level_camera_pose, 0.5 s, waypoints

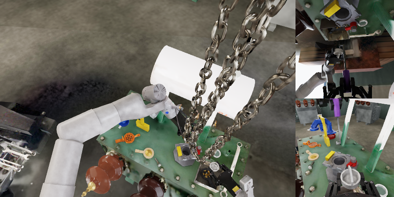R 298 960 219, -54 21 82, 84 1 55, 39. L 188 836 326, 64 65 -40, 54 -2 84, 15. Camera 1107, 0 86 52, 100 0 0
R574740305446521582584501555039 L547709331564565460554498584015

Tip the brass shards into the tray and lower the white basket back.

R560739315433517572573501568000 L547709331564565460554498584000
